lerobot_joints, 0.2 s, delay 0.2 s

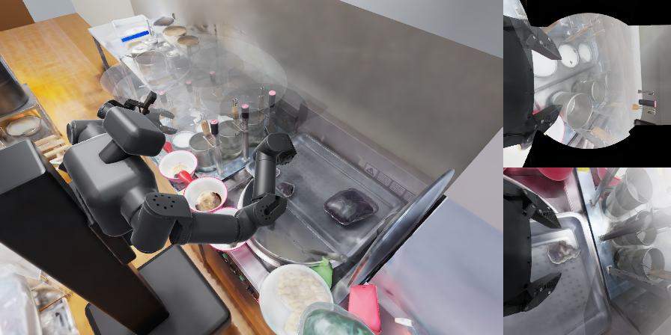R joints -60 -20 53 -81 11 62 74, 580 -52 105, 12 39 -91, 96 -29 0, 106. L joints 22 23 44 -134 2 54 -64, 373 429 144, 75 -32 -57, -40 -92 -1, 108. Camera -37 -647 1078, 42 51 -76, 77 -64 0
{"right_j1.pos": -60.3, "right_j2.pos": -20.4, "right_j3.pos": 52.6, "right_j4.pos": -80.6, "right_j5.pos": 11.1, "right_j6.pos": 62.4, "right_j7.pos": 74.4, "right_grip.pos": 98, "left_j1.pos": 21.7, "left_j2.pos": 23.4, "left_j3.pos": 43.9, "left_j4.pos": -133.5, "left_j5.pos": 2.1, "left_j6.pos": 53.9, "left_j7.pos": -64.1, "left_grip.pos": 100}

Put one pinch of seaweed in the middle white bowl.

{"right_j1.pos": -57.9, "right_j2.pos": -19.0, "right_j3.pos": 52.0, "right_j4.pos": -78.7, "right_j5.pos": 11.1, "right_j6.pos": 61.2, "right_j7.pos": 71.3, "right_grip.pos": 86, "left_j1.pos": 21.7, "left_j2.pos": 23.4, "left_j3.pos": 43.9, "left_j4.pos": -133.5, "left_j5.pos": 2.1, "left_j6.pos": 53.9, "left_j7.pos": -64.1, "left_grip.pos": 100}
